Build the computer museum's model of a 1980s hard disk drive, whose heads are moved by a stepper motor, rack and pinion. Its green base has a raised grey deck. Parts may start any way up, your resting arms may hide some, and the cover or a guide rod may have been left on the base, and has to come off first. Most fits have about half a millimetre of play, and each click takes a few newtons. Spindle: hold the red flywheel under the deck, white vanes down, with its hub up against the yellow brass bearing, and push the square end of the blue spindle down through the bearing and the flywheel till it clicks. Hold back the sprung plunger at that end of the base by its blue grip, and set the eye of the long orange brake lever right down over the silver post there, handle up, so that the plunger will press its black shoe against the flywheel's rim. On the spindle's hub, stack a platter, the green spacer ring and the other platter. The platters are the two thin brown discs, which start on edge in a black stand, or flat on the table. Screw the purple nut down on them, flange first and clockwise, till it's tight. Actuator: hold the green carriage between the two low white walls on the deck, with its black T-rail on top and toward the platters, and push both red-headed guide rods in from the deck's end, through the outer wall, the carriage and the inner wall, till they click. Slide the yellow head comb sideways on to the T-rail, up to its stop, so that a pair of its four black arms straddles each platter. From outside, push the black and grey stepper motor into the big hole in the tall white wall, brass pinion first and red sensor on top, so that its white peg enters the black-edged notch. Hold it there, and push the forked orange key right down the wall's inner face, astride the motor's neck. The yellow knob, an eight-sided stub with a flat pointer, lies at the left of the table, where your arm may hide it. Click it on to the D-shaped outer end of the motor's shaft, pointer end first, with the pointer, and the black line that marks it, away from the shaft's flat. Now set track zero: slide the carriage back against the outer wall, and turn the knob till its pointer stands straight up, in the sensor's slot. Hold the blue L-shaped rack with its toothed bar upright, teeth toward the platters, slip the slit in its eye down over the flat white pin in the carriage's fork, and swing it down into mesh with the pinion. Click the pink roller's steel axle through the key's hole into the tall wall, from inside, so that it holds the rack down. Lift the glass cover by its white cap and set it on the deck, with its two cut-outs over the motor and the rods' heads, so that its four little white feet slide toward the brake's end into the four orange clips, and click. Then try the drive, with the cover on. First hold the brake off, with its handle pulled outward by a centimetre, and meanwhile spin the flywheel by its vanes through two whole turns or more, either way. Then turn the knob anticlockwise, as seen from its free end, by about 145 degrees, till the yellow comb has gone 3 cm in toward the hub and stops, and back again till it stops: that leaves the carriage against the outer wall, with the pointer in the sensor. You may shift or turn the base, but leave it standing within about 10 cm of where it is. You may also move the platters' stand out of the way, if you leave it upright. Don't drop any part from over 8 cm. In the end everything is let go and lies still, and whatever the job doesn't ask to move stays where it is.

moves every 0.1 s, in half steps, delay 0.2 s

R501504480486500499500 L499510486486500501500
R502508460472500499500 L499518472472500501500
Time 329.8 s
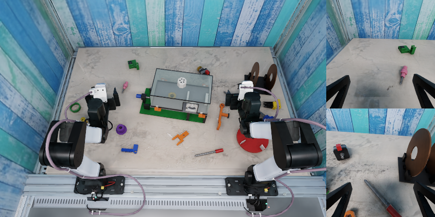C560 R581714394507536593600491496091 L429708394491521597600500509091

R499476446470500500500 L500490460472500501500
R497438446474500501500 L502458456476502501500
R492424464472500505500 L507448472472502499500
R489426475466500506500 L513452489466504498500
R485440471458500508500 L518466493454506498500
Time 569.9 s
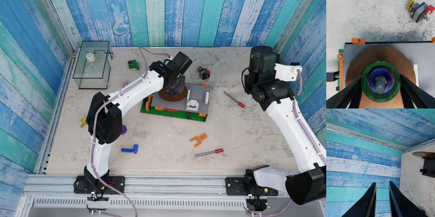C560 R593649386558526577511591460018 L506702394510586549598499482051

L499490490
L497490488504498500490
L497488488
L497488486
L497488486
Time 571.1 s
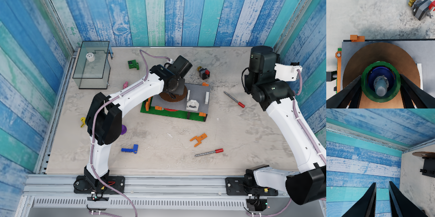C560 R593649386558526577511591460018 L506704393509586551598500482051

L498490496
L498490498
L498492500
L500492500
L500494502
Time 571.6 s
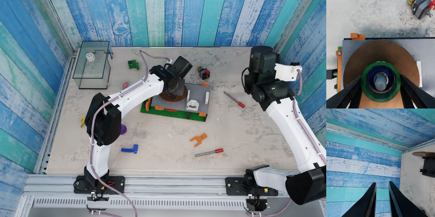C560 R593649386558526577511591460018 L506704392509586550598500483051

L502494502
L502494504
L502494504
L502494504
L502494504
L502494502
L502494504
L502494502
L502496502
hold
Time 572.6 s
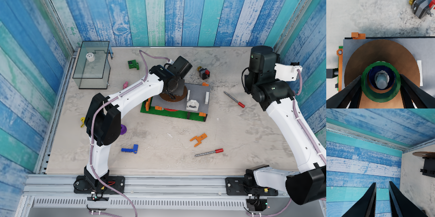C560 R593649386558526577511591461018 L505703392509586550598500483051

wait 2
L502500502
L504502504504500498490
L504504504
L504508504
L504512502504498498490
L504516502
L504520498
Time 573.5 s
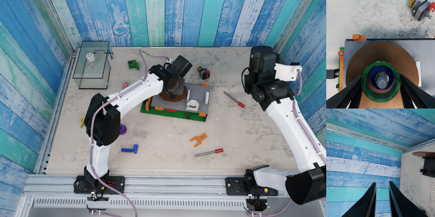C560 R593649386558526577511591460018 L505702392509585551599500483051

L502524496
L502524496
L502520498
L502516500
L502516500
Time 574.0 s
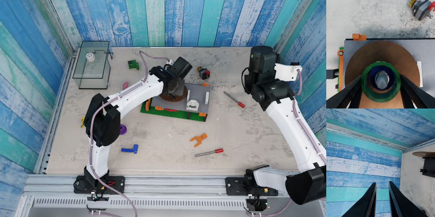C560 R593649386558526577511591460018 L505703392509585552599500483051

L502516500
L502514500
L504508500
L502506500
L500504500
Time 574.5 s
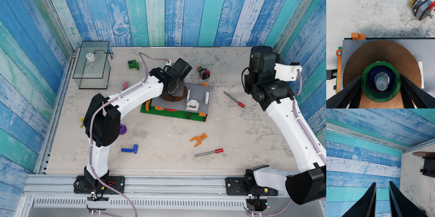C560 R593649386558526577511591460018 L505704392509585553599499483051

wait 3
L498508494496502504490
L497512490494502504490
L494512492494502504490
L492512496496502504490
L496512498496502504490
L498512500496500504490
L500512496
L502512494
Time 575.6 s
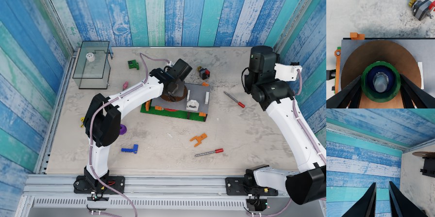C560 R593649386558526577511591460018 L506705392510584553599499484051

L498512494
L496512492496502504490
L498514494496502504490
L498516496
L498508498
L500504500498502502490
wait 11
R503518514494496496500 L502506504502500500490
R509536528489492489500 L504508506504500498490
R514558545481484483500 L502514504502500500490
R509578557473474479500 L500520502
R501568556475470479500 L500522500
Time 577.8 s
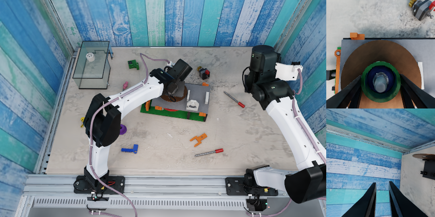C560 R595651388560526576512590459018 L506705392509584553599499483051

R499564556477466477500 L500522500
R501564556479462475500 L500518500
R502558548483466479500 L500516500
R504562546481464475500 L500516500502500502527
R504560546483460473500 L500514500502500502527
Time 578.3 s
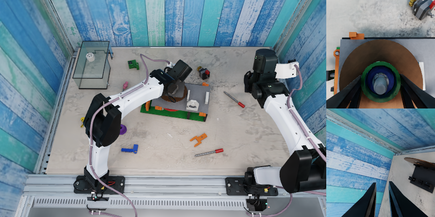C560 R601666396555532577528580447018 L506706392509584553599499483051

R502550538487464477500 L500514500502500502524
R504556536485462473505 L496510496
R504556536488458469505 L494502494500500504500
R502544530491464476500 L496494494
R505550524489460471500 L493482488498500504500
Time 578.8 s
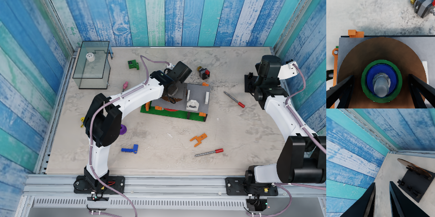C560 R606678401549534580545569443021 L505708392509584553599500483076

R505546524492456468500 L489472481496498506500
R513558517490454461500 L493442478500500502500
R513566513490452459500 L499412478504500498500
R508558506494450456500 L501418484506498496500
R506546502498448454500 L495428488506498494500
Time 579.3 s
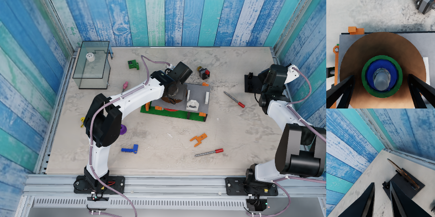C560 R614692402541537583564553445022 L505707390508585552598502482076

R502536496500448452500 L489448489504496496500
R498530492503448450500 L486460491
R493524486505448450500 L488464491
R489522481505450450500 L488464491
R482506491508458460500 L492464496
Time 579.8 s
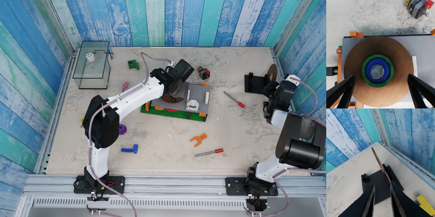C560 R621707398532536588584531457022 L506702389509584553598501481076

R478502491510460460500 L496468498
R478500493510462462500 L500482500
R481506487508464464500
R482502501507470472500 L500508498
R477496515509474478500 L502508500
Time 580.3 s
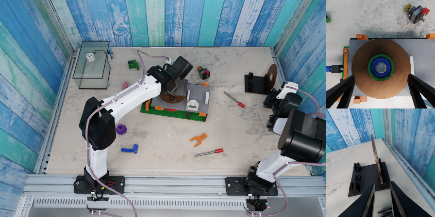C560 R623713394524531592595512471022 L505696389509583554599500483076

R477494521509478484500 L502508500
R481492523507482488500 L502508500
R483488525509482490500 L502508500
R484484531509482490500 L502506500
R484480531510484491500 L502508500
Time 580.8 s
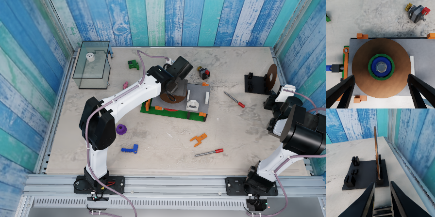C560 R623716394520531593597504478022 L505697388509583554599500483076

R483476525510484491500 L502506502
R483476521510486493500 L502506500
R483476517510486493500 L502506500
R483478517508486494500 L500506500
R483478517508486494500 L500506502
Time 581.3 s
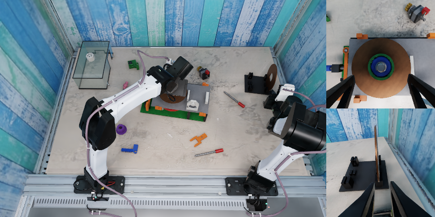C560 R623717395520530593598502479022 L505697388509583554599500483076

R483478517508486494500 L500506502
R485482513508488496500 L500506502
R490488507504492496500 L500506502
R492494504 L500506502
R496498502 L500506502
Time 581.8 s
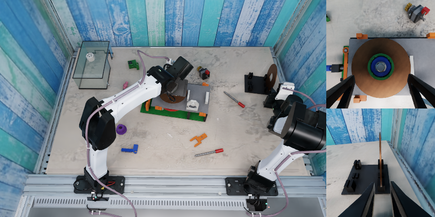C560 R622715397516527595599501483022 L505697388509583554599500483076

L500506502
L500506502
L500504502
L500506500
L500504500
L500506500
L500504500
L500504500
L502502502
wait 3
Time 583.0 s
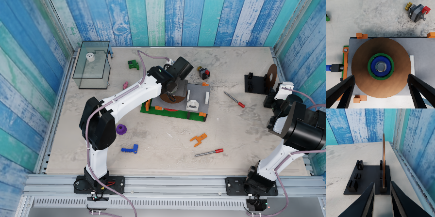C560 R621714398514526595599500485022 L505697388509584554599500483076

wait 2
R507502514
R511506525
R511510529
R507522522
R505524516
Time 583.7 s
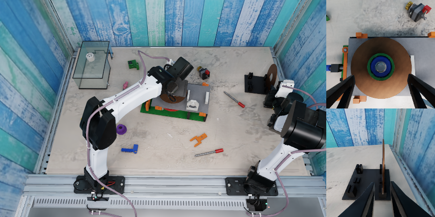C560 R622713400514524596599499486022 L505697388509584554599500483076

R505524514
R507522514496504504500
R507522512496504504500
R507518512
R505520512
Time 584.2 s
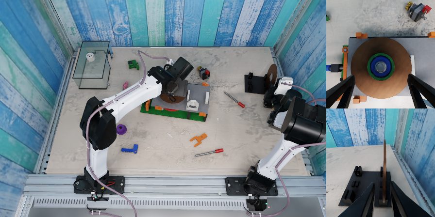C560 R622714404513524596599499487022 L505697388509584554599500483076

R504520506
R504522502
R506520498496504504500
R506520496496504504500
R506518496
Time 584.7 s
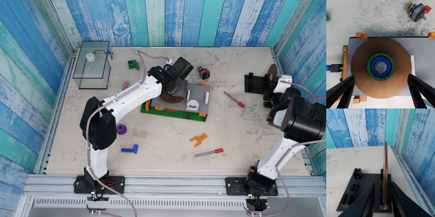C560 R623714407513524596599499487022 L505697388509584554599500483076

R506518498
R504514498
R504508498
hold
hold
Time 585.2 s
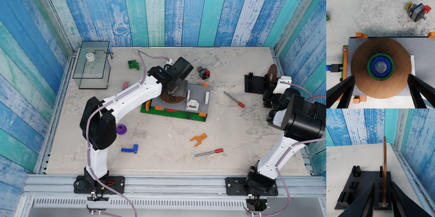C560 R623716406514526596599500486022 L505697388509584554599500483076

hold
R500500498500500500478 L480482499500498498500
R500500498500500500478 L460466498502494498500
R500500500500500500493 L440450491504492494500
R498500500 L421432488506488492500
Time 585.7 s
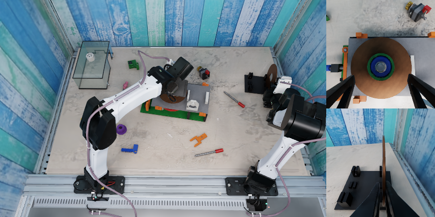C560 R623717406515526595599500485006 L505697388509584554599500483076

R498502500 L411424481506488492500
R498496498498498502500 L409426475506488492500
R496492496494498504498 L408442467504488496500
R496490494492498504498 L406458461500488500500
R494480496492498504498 L404460459500488500500
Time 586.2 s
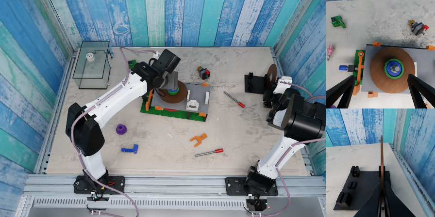C560 R623717406515526595599500484003 L494685389511579561599494490076

R494470496494498504498 L402460457500486500500
R494462496 L404464455502486498500
R494454496 L404464451502486498500
R494446498 L404468449504486498500
R494440500 L408470449504486498500
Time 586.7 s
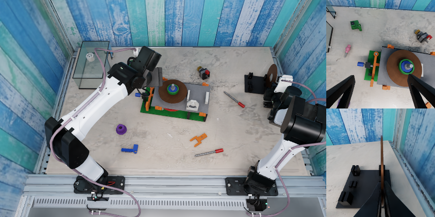C560 R623716406515530594599501484003 L480674386509575566599490498076

R496434502 L407476447504486496500
R496430504506496498498 L405480447506484496500
R496428504506496496498 L407486447506484496500
R492406508510496493498 L409492445508482496500
R489388511514494491498 L409498445510482495500
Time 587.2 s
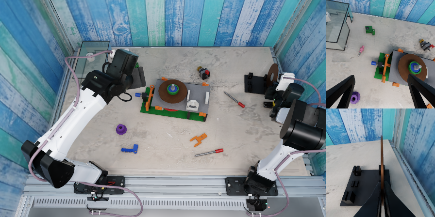C560 R623712405515534593599502483003 L464666379506569572599484507076

R489378513519494487498 L413504447510482495500
R467386520517492479498 L415504448514480495500
R439404525512488471498 L421504448516480493500
R425420526506486464498 L425508448518480493500
R423422524506486458498 L432510452516480495500
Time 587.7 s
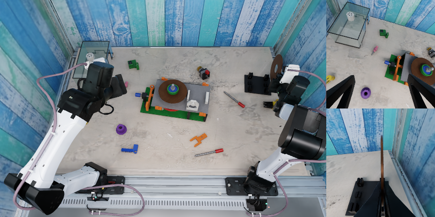C560 R621700408514529595599499485003 L447665370500564577596480517076

R429420520508490454498 L442512457514482495500
R435420517510492454498 L452516465512486497500
R433420515512492455498 L467514478508490498500
R433418513514494453498 L483508489506494498500
R435418511514494455498 L494504498
